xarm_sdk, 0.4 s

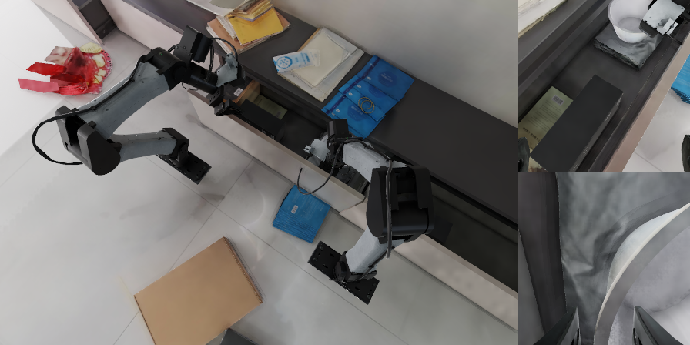R 300 -123 130, 22 -1 -98, 98 1 22, 35. L 232 219 342, 45 -62 -64, -81 -58 0, 97. Camera -103 -79 959, 26 18 -95, 57 -82 0
right.set_servo_cartesian([300.5, -123.1, 130.4, 167.3, 0.7, 90.4])
right.set_gripper_position(299)
left.set_servo_cartesian([231.8, 219.2, 342.5, -179.7, -50.0, -54.6])
left.set_gripper_position(841)

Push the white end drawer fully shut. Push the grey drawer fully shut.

right.set_servo_cartesian([297.8, -121.5, 168.8, 166.2, 1.1, 89.8])
right.set_gripper_position(303)
left.set_servo_cartesian([226.4, 219.9, 323.1, -182.5, -47.0, -52.4])
left.set_gripper_position(850)
